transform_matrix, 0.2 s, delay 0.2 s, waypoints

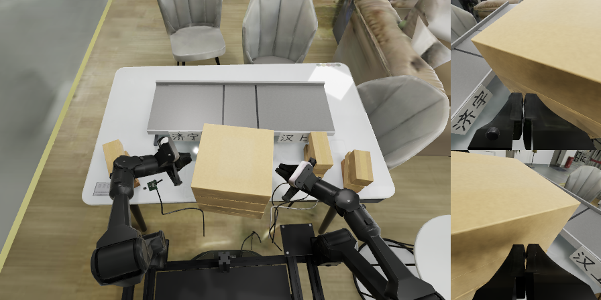R 207 -133 224, 65 64 -40, 75 -62 23, 0. L 257 177 219, 46 -71 -54, -89 -40 -23, 0. Camera -136 49 954, 50 0 -87, -1 -100 -1
right matrix: 0.102 0.751 0.652 0.207 0.454 -0.619 0.641 -0.133 0.885 0.231 -0.404 0.224; gripper: 0.000
left matrix: 0.057 -0.887 0.459 0.257 -0.581 -0.403 -0.707 0.177 0.812 -0.226 -0.538 0.219; gripper: 0.000

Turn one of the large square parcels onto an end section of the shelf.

right matrix: 0.100 0.750 0.654 0.207 0.457 -0.619 0.639 -0.118 0.884 0.235 -0.405 0.224
left matrix: 0.065 -0.885 0.460 0.252 -0.582 -0.408 -0.703 0.162 0.810 -0.222 -0.542 0.219
